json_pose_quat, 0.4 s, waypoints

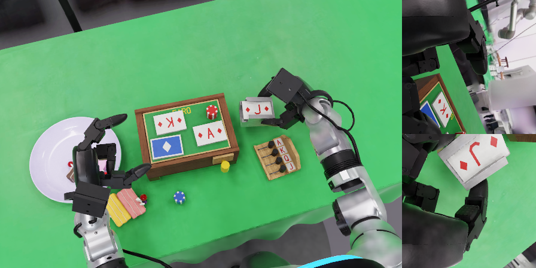R 368 -197 74, 16 62 -77, 95 -31 -5, 53, tips 12 49 133, 10 113 129, -32 41 64. L 336 91 189, 20 -98 -9, -87 -13 -48, 81, tips -3 -37 123, -3 -134 133, -39 -44 57. Camera 72 59 771, 38 -13 -92, -34 -94 0
{"right": {"position": [0.368, -0.197, 0.074], "rotation": [0.221, -0.765, -0.546, -0.261], "gripper": 0.053, "thumb": [0.012, 0.049, 0.133], "index": [0.010, 0.113, 0.129], "middle": [-0.032, 0.041, 0.064]}, "left": {"position": [0.336, 0.091, 0.189], "rotation": [0.284, 0.437, -0.594, 0.613], "gripper": 0.081, "thumb": [-0.003, -0.037, 0.123], "index": [-0.003, -0.134, 0.133], "middle": [-0.039, -0.044, 0.057]}}

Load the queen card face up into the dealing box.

{"right": {"position": [0.370, -0.201, 0.081], "rotation": [0.220, -0.765, -0.542, -0.270], "gripper": 0.036}, "left": {"position": [0.337, 0.065, 0.169], "rotation": [0.250, 0.518, -0.653, 0.493], "gripper": 0.058, "thumb": [0.000, -0.046, 0.124], "index": [-0.001, -0.125, 0.133]}}
